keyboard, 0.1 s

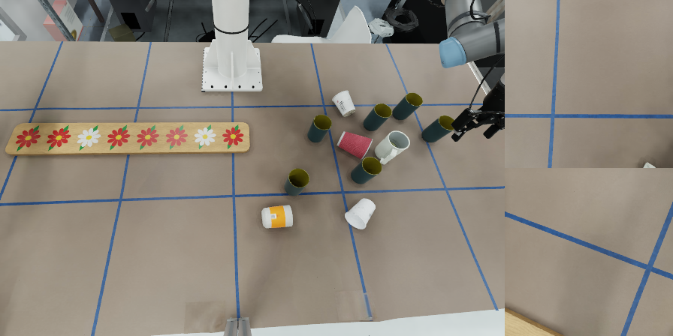R -776 636 297, 10 99 0, -91 9 -40, 88. L 648 543 354, 12 97 -23, -99 11 -7, 88. Camera 810, 4 91 41, 100 -5 0

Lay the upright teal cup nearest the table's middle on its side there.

L> a13 r9 k2 q2 l1
